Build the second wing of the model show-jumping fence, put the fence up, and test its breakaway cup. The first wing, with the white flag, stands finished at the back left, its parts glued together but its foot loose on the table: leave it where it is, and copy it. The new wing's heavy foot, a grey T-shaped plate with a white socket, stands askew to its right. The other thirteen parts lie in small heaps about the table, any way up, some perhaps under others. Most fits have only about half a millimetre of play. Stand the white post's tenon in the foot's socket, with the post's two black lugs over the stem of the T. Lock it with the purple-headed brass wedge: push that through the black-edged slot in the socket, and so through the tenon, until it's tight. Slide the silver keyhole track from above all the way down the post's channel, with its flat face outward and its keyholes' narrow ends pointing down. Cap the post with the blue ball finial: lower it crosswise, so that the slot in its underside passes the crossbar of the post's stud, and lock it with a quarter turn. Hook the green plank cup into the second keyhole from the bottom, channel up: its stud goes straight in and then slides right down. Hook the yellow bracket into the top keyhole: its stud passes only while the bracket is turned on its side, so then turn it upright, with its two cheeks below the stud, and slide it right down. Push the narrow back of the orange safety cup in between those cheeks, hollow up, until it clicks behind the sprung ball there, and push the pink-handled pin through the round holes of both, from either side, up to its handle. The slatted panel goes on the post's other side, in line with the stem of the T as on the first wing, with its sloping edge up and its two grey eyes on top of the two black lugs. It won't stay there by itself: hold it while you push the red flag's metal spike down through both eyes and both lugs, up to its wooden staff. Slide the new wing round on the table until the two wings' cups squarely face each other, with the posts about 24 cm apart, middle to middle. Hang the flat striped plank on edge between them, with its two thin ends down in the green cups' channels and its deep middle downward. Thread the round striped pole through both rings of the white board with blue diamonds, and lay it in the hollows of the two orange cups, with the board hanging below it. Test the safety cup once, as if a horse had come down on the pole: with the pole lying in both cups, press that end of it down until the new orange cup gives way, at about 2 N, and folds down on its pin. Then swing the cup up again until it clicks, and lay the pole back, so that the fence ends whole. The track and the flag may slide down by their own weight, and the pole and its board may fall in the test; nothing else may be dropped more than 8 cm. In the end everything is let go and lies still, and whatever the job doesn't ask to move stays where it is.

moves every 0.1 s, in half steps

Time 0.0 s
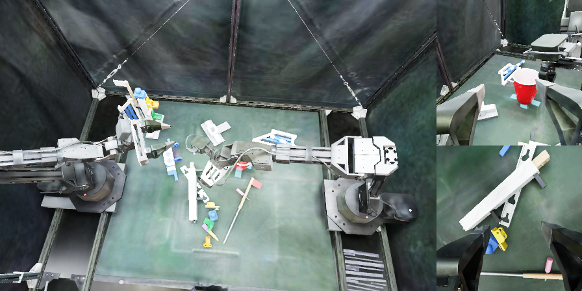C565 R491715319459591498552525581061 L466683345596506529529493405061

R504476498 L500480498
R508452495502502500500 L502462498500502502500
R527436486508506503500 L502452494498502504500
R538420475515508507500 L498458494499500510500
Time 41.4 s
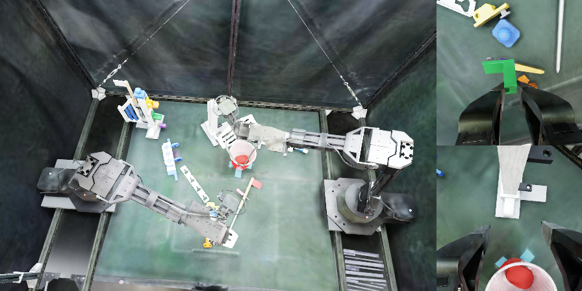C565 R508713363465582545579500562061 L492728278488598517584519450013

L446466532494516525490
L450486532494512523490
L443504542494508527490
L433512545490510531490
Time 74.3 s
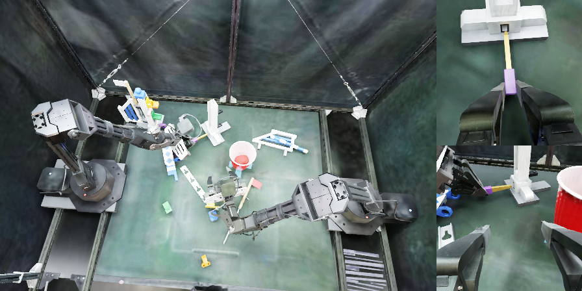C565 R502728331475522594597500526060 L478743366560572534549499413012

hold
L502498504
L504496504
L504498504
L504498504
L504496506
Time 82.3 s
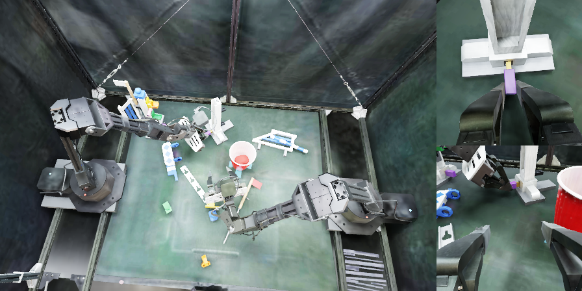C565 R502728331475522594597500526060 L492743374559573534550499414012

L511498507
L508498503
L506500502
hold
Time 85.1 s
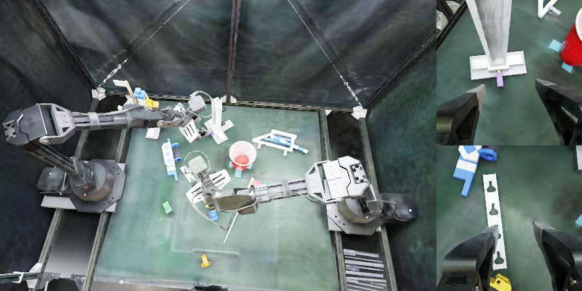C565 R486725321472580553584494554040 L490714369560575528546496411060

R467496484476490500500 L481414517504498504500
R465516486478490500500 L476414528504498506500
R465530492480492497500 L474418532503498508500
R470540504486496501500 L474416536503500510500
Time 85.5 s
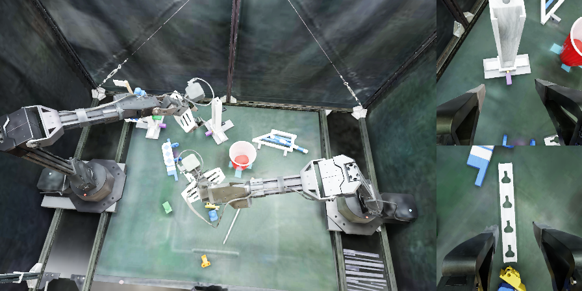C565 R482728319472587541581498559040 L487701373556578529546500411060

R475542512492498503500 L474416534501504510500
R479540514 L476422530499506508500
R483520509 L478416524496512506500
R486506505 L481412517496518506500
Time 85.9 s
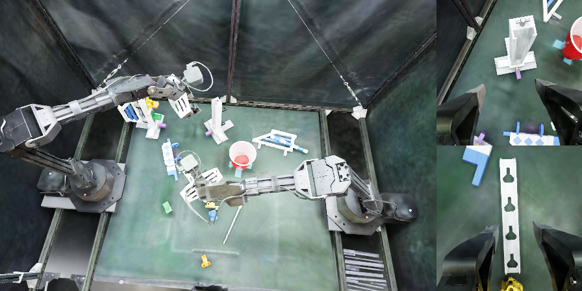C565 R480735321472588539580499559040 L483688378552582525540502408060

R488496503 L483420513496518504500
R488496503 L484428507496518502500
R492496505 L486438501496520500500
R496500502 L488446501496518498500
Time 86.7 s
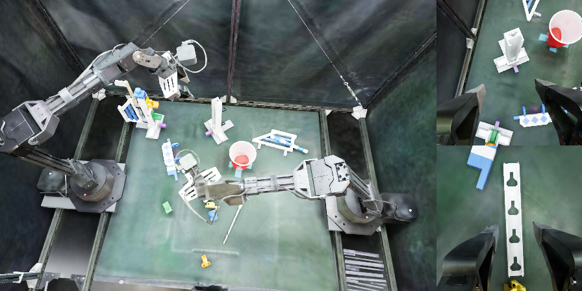C565 R479734321471587539580501559040 L480671378554583512521501402060

L494480502498508498500
L496482500498508498500
L494482502498506498500
L496482500498506498500
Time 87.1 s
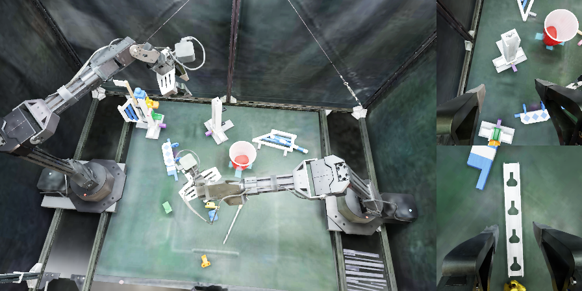C565 R479734321471587539580501559040 L479668378555583509516501401060

L496486500
L496492502
L500494502
hold
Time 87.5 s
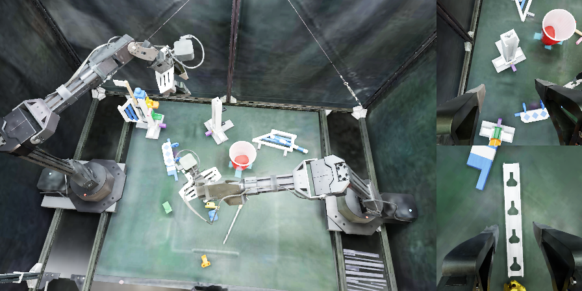C565 R479734321471587539580501559040 L479667378555583508514500401060

hold
hold
hold
hold
hold
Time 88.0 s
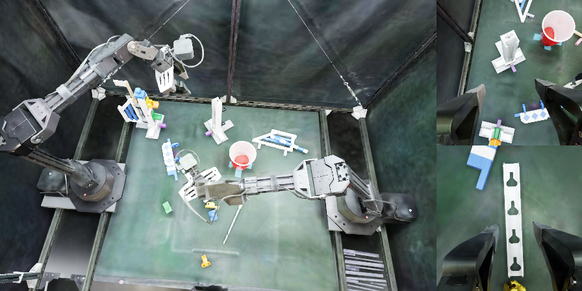C565 R479734321471587539580501559040 L479666378556583508515500401060

hold
R494514506
R489530513
R483544521
R482552527
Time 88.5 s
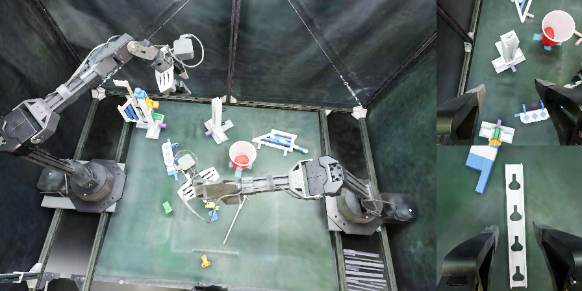C565 R477740323470587539580501560040 L479666378556583508515500401060

R486544527
R489532519
R495520508
R496510504
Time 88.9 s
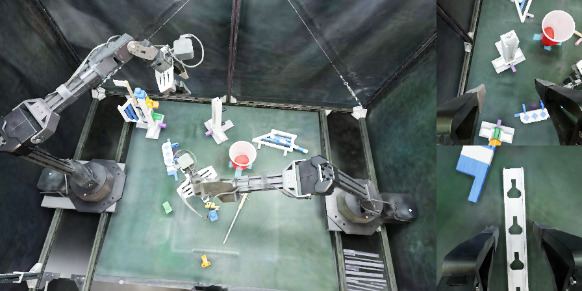C565 R475745326471587539580501559040 L479666378556583508515500401060

R498506502
R498504500
R500504504
R502504504
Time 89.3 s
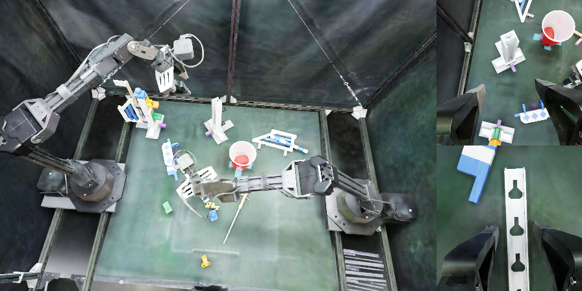C565 R475746326470587539580501560040 L479666378556583508515500401060

R502504502
hold
R502504504
R502506502500502500494
R502504502500502500494
hold
R504502502
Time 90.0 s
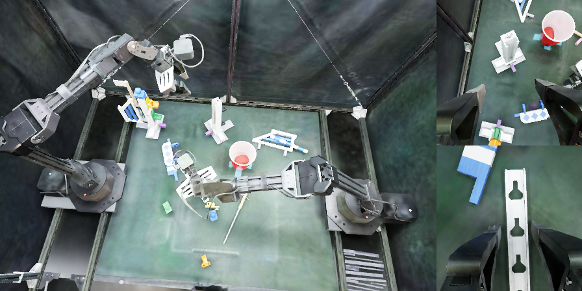C565 R475746326470587539580501559035 L479666378556583508515500401060

R504502500
hold
R502504502
R504502502
R504502502
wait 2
R502504500500500498465
R502502500500500500465
R502502500500500500477
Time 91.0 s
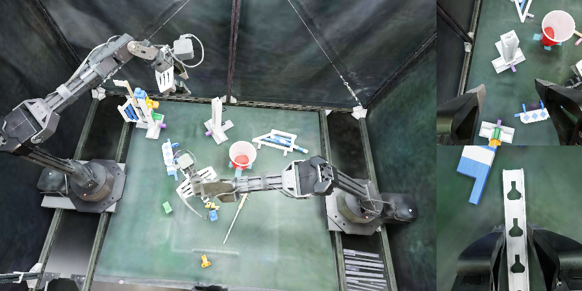C565 R475746326470587539581501559024 L479666378556583508515500401060

R502504502500500498477
R502502502500500498477
R502494500
R500488502
R502472498
R500456494
R498440494
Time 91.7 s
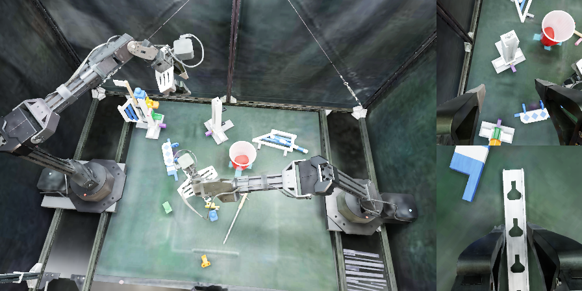C565 R477745326474588539581498559024 L479666378556583508515500401060

R493424490500498506490
R485428489501496510490
R483440491501498510490
R483456491501496508490
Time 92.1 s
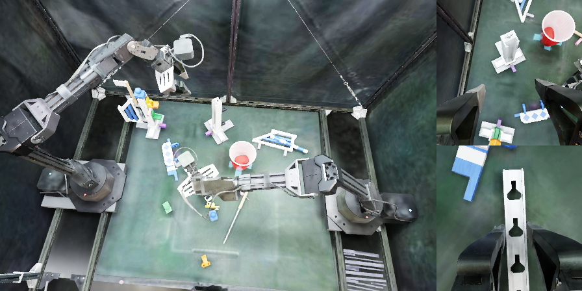C565 R478741326474588539581497558024 L479666378556583508515500401060

R483460491501498508490
R483460489499498510490
R481456491499498510490
R483462493501498508490
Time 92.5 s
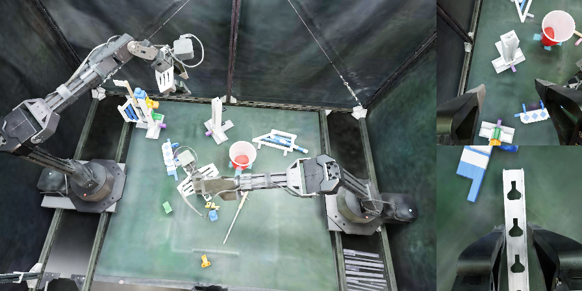C565 R477738326473588539581499559024 L479666378556583508515500401060

R488478495500498506490
R494490494
R493492492
R498498494
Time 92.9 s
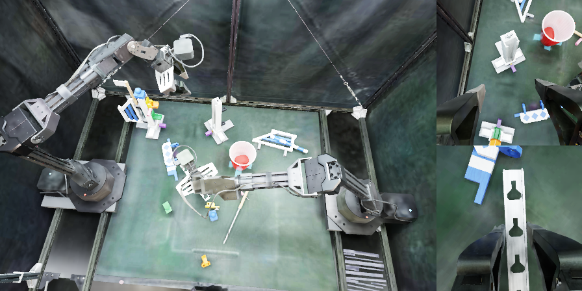C565 R476736326471587539581501559024 L479666378556583508515500401060

hold
hold
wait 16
R498472498
R496442498
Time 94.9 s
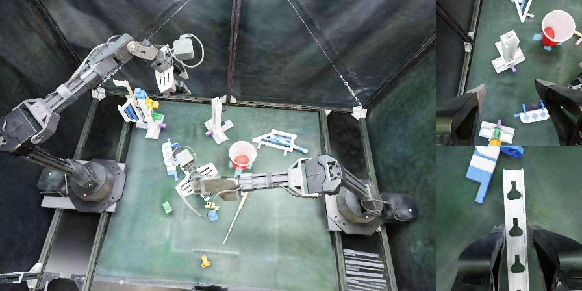C565 R476734325471587539580500559024 L479666378556583508515500401060

R496402494502502502490
R497376492
R508366493494508502490
R516362493488512503490
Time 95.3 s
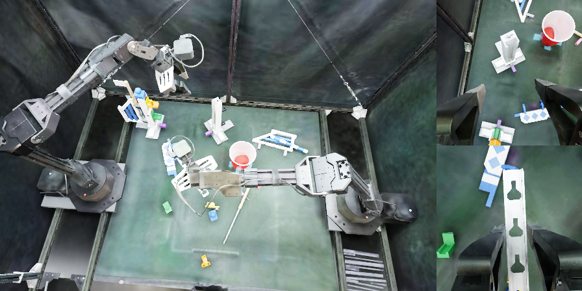C565 R476714325471587539582501557024 L479666378556583508515500401060

R521386507478522506490
R523408518472528508490
R522438531469532508490
R521454543467536508490
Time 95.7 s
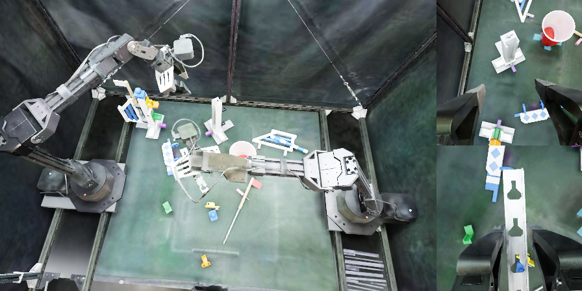C565 R479699326473591530589513543024 L479666378556583508515500401060

R517466541467534508490
R515468537465534511490
R515472537465534511490
R513472537467532510490
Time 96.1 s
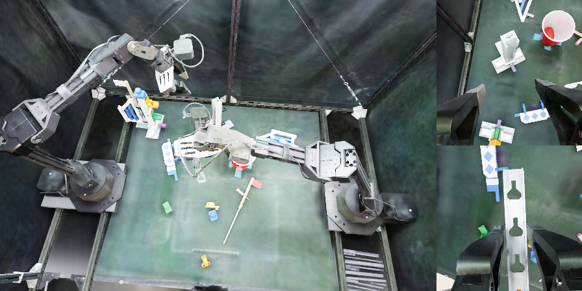C565 R481693331472595516595525520024 L479666378556583508515500401060

R513472539467532510490
R511474537465532511490
R513472539465532511490
R511472539465532511490
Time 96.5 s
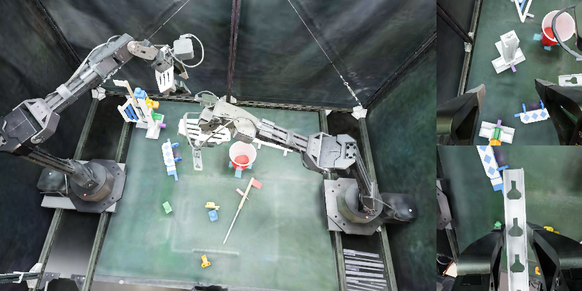C565 R483688337467594503594533496024 L479666378556583508515500401060

R511474539463530511490
R511476541463530511490
R511478541463530509490
R513478543463530509490
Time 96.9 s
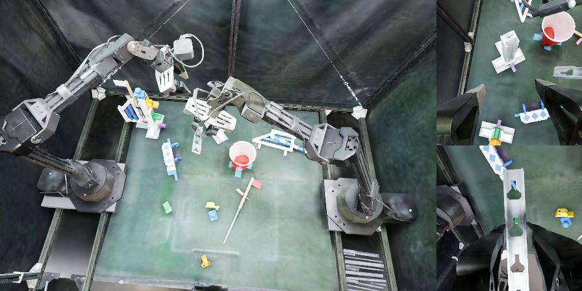C565 R485680343460591491589536471024 L479666378556583508515500401060

R513478543463528509490
R513482545461528509490
R516482549459526509490
R516482549458526507490
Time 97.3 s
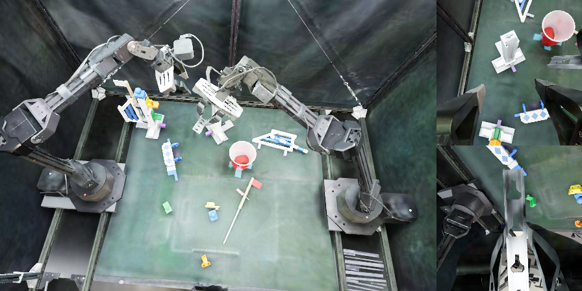C565 R488672350450584480579534449024 L479666378556583508515500401060

R520480551458524507490
R524478550457524509490
R526472552457522511490
R530468556457522511490
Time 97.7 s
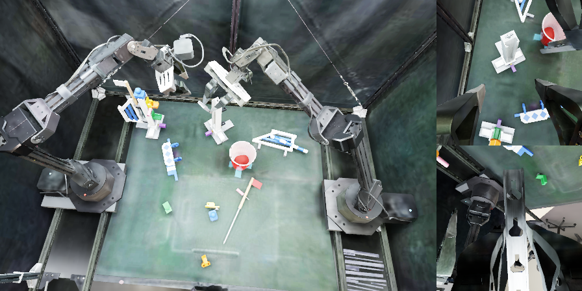C565 R493664357441575470568526431024 L479666378556583508515500401060

R534466558455520511490
R538466559455520513490
R541470563455518513490
R543472565455518515490
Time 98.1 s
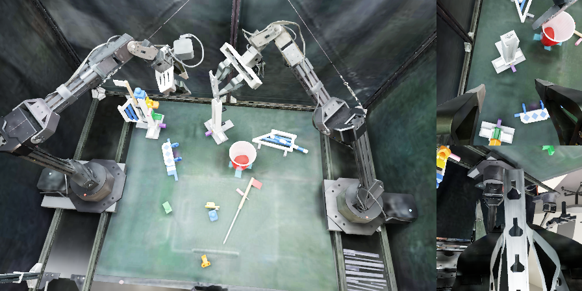C565 R499655366431561462557513419024 L479666378556583508515500401060

R525512566459514513490
R506544562467510510490
R495554548472506508490
R488564535480504503490
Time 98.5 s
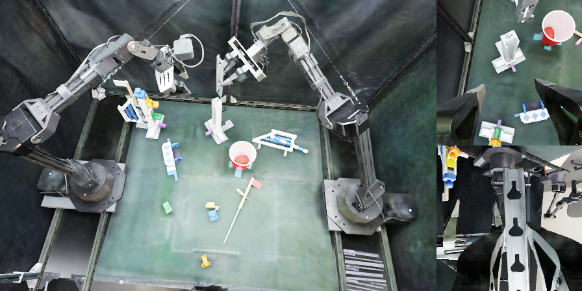C565 R501656374424550458551505414024 L479666378556583508515500401060

R488566525486502499490
R489560521490502499490
R491554517492500499490
R491552515492500499490
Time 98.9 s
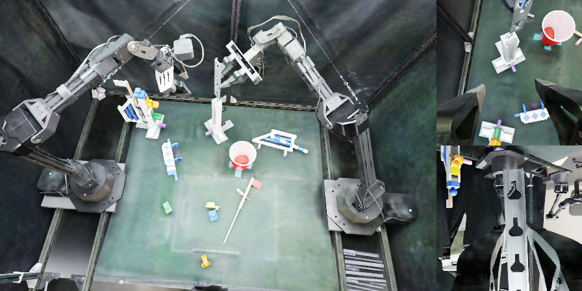C565 R500662376424549458550505414024 L479666378556583508515500401060

R493546511492500497490
R493544511492500497490
R493544509492500497490
R493548509490500499490
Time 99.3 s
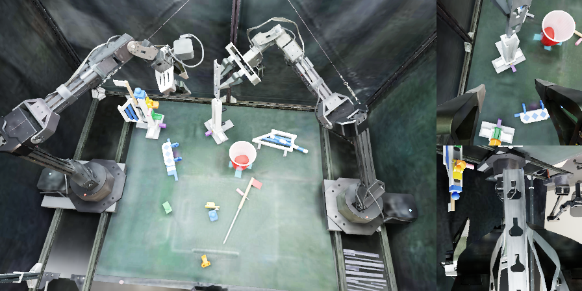C565 R499665377424550459550504413024 L479666378556583508515500401060

R491550509490500499490
R492536505492500499490
R494528502492498499490
R496528502492498499490
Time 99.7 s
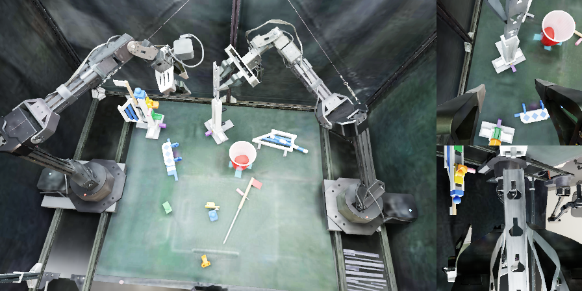C565 R499667377424550459550504413024 L479666378556583508515500401060

R496526502492498499490
R496522502492498499490
R496524502492500499490
R498516504
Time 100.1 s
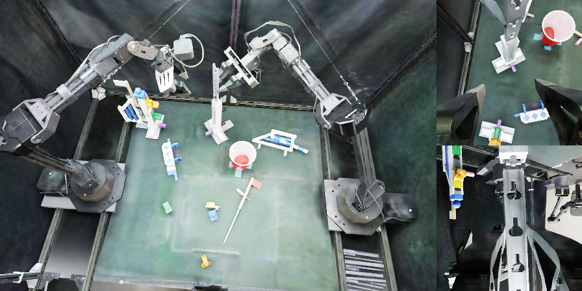C565 R498669378424550457550502413024 L479666378556583508515500401060

R498506502
R498506500
R500506502
hold
